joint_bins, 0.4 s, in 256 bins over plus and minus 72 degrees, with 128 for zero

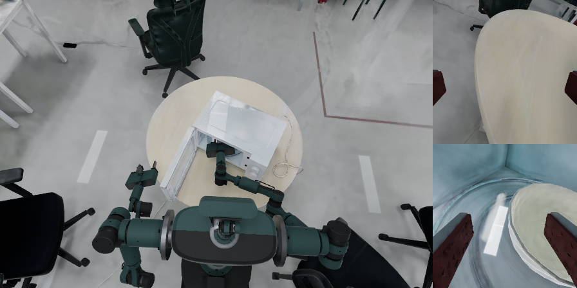R joints 139 -117 10 41 -20 -64 -104, 586 21 108, 88 4 -46, 13 -98 17, 49. L joints -51 -99 106 -141 22 38 -25, 395 414 105, 92 0 -40, 14 -94 31, 86. Camera -115 38 1358, 47 0 -88, 5 -100 2

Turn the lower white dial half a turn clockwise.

126 130 129 136 127 123 126 147 128 128 128 128 128 128 128 255
